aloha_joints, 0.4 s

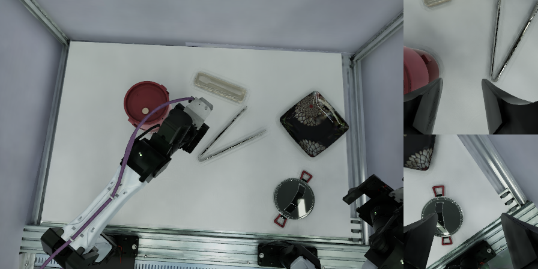R joints -36 61 71 -62 0 0, 200 -449 256, 51 -37 -78, -58 -81 1, 89. L joints -36 101 92 -39 -2 3, 382 49 217, 59 -36 -72, -58 -81 -7, 55. Camera 197 -1 1009, 21 1 -98, 6 -100 0
[-0.624, 1.754, 1.611, -0.682, -0.043, 0.046, 0.61, -0.630, 1.064, 1.243, -1.080, 0.003, -0.002, 0.99]

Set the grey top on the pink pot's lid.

[-0.817, 1.759, 1.544, -0.517, -0.166, -0.044, 0.62, -0.630, 1.064, 1.243, -1.080, 0.003, -0.002, 1.00]
